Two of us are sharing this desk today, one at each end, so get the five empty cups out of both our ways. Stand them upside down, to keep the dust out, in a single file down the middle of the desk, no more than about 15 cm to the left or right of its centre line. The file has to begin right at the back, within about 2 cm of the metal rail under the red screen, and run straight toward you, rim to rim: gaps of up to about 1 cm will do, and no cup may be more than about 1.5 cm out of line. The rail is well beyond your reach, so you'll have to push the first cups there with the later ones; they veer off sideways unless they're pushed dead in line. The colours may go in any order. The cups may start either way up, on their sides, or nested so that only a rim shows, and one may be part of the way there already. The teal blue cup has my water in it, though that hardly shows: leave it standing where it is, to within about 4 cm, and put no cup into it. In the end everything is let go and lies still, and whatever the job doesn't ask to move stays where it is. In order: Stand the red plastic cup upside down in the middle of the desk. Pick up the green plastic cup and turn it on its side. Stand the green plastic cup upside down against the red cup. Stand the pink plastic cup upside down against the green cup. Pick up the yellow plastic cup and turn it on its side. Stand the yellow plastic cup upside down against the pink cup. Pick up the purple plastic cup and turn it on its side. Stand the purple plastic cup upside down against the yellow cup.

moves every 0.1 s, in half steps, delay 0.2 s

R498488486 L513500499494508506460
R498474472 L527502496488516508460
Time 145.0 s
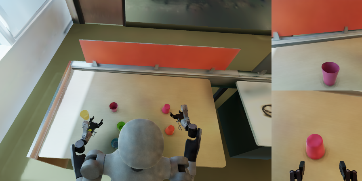C557 R592800387481557580598502521070e590790261 L428800372531528591595499468069e429779237

R502468462503498500500 L545498495484524512468
R509468458 L554500496478528515487
R518476458503498500500 L557496496480532517500
R524482461 L555496497481532518500
R528494457501498499500 L554498496478530518500
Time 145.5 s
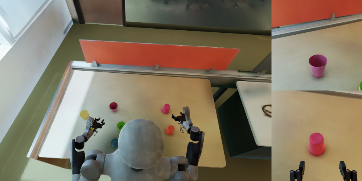C557 R593793379480555581597502523070e590788254 L438801370544546577587502450027e417777242

R528498451504498499500 L555496497480532517500
R524514441 L551494498480532517500
R518524435 L545496498480530517500
R510536435501500501500 L534496498480530517500
R504542438 L524498499478532518500
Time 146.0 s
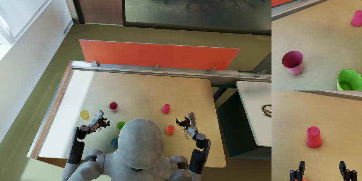C557 R599793366479553582597501524070e587785242 L451801369553566553570501429027e400772259

R497552439500498503500e459476437 L516498502480530519500
R491554445e459476442 L508498503481530518500
R484560449 L507498502480530517500
R478556454501500501500 L504498504478528518500
R474546464 L506496506481526518500e481434596
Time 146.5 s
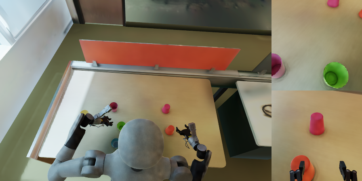C557 R598804353478551583597500526070e578781229 L456802367553581523548493413027e387761282

R474540470 L504494507484524515500e491442583
R482520484 L497494508493514510500
R483512488501498501500e498482480 L500494508498504504500
R480510488e501480477
R485514487 Le491474505
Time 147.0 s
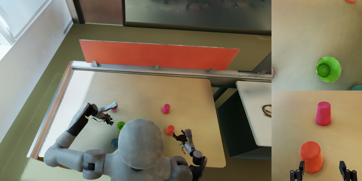C557 R593811348477549584597500526070e570777222 L457801367547588505535487407027e384750299

R485508490501500501500 Le489468505
R485506493 L491500503
R483508491501500499500e505482485
R489506494e516480485
R487508493500496500500 Le493474504
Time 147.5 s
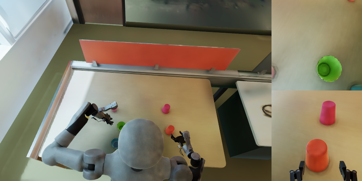C557 R589813346477548585597500526070e569774219 L457801367546588505535487407027e383747300

R489506494 Le491472505
R487508493 L494500503
R492506494
R496504496e513486490
R497502497503500500500e517486492
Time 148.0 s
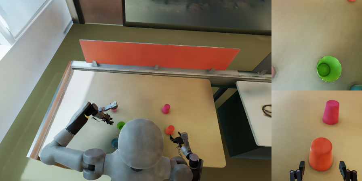C557 R587815344475548584596500528070e571772217 L457801367546588505535487407027e382744300

R496504496 Le494482503
R500504497 Le497484503
L496500501
hold
hold
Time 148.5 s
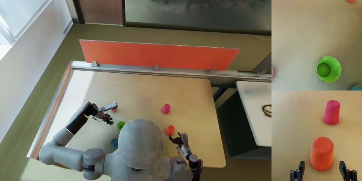C557 R586815344475546585596500528070e572770216 L457801368546588505535487407027e382742300

hold
hold
hold
hold
hold
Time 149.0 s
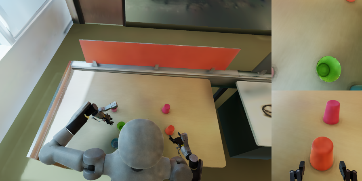C557 R586815344475547585596500528070e572771216 L457801367547588505535486407027e382743301

R495504515 L513510505
R494508531 L524522508
R490510551 L542534509
R489512561 L549540511
R487516556 L554544510
R489522546 L552544511
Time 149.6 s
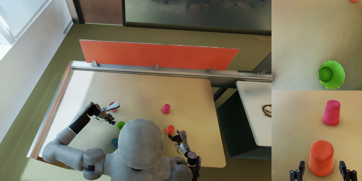C557 R585818352476547585596500528070e574775221 L464807370546588505535487407027e385747304

R491526531 L544544505499502499500
R494524522 L535542502
R495514513 L524534499e512512513
R497504508 L517524498e508504509
R498500504500500500476 L507512499500502500473
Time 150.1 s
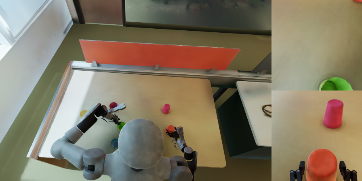C557 R583823359475547585596500528070e576780227 L473817372547588505535486407027e391755309

R500500503500500500476 L504504499500502500473
R500500503500500500484 L503500500500500500484
R500500503500500500486
R500486503500500500486
R500472503500500500486 L503500500
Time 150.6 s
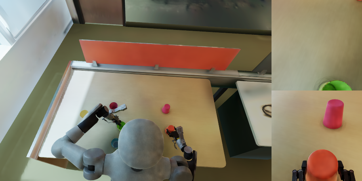C557 R583823359475547585596500528061e577781228 L474819372547588505534487407002e392755310

R493458515 L503478500
R487454527 L501456499
R479454548501502499490 L501440501
R473460559 L498440504
R466464566 L500464503e493474510
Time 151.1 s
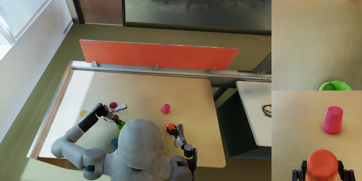C557 R581816364477548585596500526061e578783231 L474812371547588504534486407002e391753311

R467468567503502500490 L500486503e494480506
R469472569
R469476569
R469478569503502500490
R469480569
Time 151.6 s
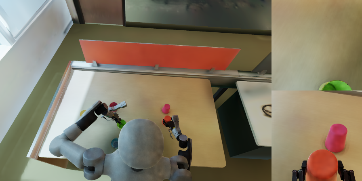C557 R574810379478548585597500525061e578789245 L474808372547588504534486407002e390750312

R466484569503502503490
R467484570501504501490
R466486569
R464484570504502502490 Le496486504
R466488569 Le496484504
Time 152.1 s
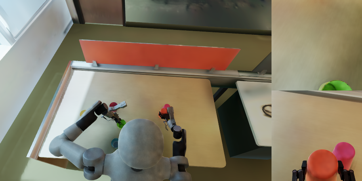C557 R567808396481548586597500522061e576794262 L474808372547588505534486407002e390749312

R464490570501502501490
R466492569
R464490570501502501490
R466492569
R463494568501502501490e490490565
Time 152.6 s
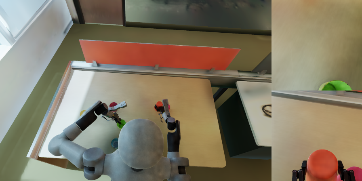C557 R559807412483548586598499520061e571795278 L474808372547588505534487407002e389748312

R466496569e494488564
R466496569501502501490 Le496484504
R466496569 Le496484504
R460496568501502501490 L496500501
R464500567
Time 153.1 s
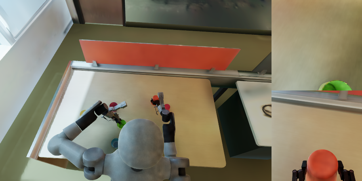C557 R552808429484548587598500518061e567792294 L474808372547588504534486407002e389746313

R463500568503502500490e494472564
R464504567e499468562
R469506566501502499490
R470508564
R465506559 Le497484506
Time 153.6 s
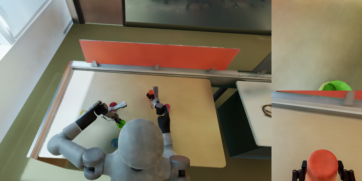C557 R545811445487547587599499515061e564786308 L474808372547588504534486407002e389745313

R476502539500502500490 Le497484506
R479502531e502472534 L497498503
R481504529e506472533
R494504525
R492502521501502499490
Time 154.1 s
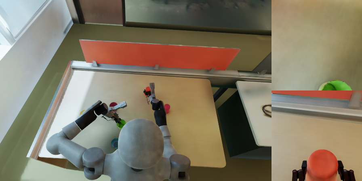C557 R539814455488547587599500514061e560778318 L474808372547588505534487407002e388744313

R487504518501504501490
R486500511
R490498510e507486513 Le498486504
R491500511e508484514 Le497484506
R498500513500502497490 L497500503
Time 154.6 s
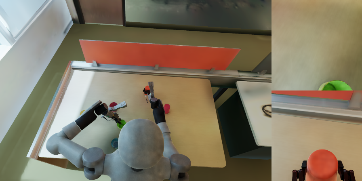C557 R537816458489547588599501512061e559775322 L474808371547588504534486407002e388743314

R497500511
R488500508501502501490
R488500508
R490500507
R493496504e508492509
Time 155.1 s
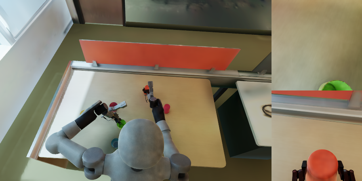C557 R537818460492547588600500510061e559772325 L474808372547588504534486407002e388742314

R493494501e510496504
R503494503 Le498488504
R500494503 Le498488504
R499494501 L496500501
R496498501
